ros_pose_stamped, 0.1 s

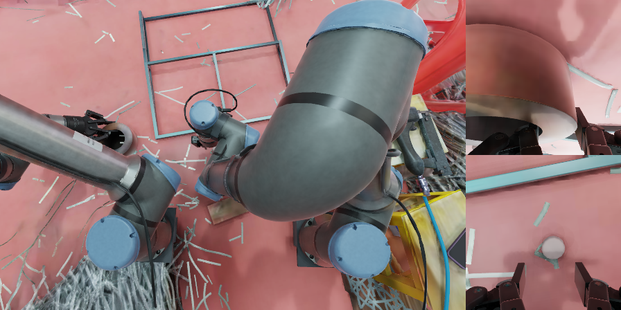R 315 92 77, 0 0 -100, 4 -100 0, 50. L 392 505 48, 25 -63 -74, 93 37 0, 36. Camera 77 5 945, 23 1 -97, 3 -100 0
right_pose: {position: {x: 0.3151, y: 0.0917, z: 0.0768}, orientation: {x: -1.000, y: -0.019, z: 0.001, w: 0.002}}
right_gripper: {position: 0.0502}
left_pose: {position: {x: 0.3921, y: 0.5052, z: 0.0476}, orientation: {x: 0.521, y: 0.773, z: -0.204, w: 0.298}}
left_gripper: {position: 0.0359}

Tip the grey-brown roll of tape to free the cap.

right_pose: {position: {x: 0.3172, y: 0.0889, z: 0.0577}, orientation: {x: -1.000, y: -0.019, z: 0.002, w: 0.002}}
right_gripper: {position: 0.0506}
left_pose: {position: {x: 0.3919, y: 0.5053, z: 0.0475}, orientation: {x: 0.522, y: 0.773, z: -0.204, w: 0.298}}
left_gripper: {position: 0.0579}
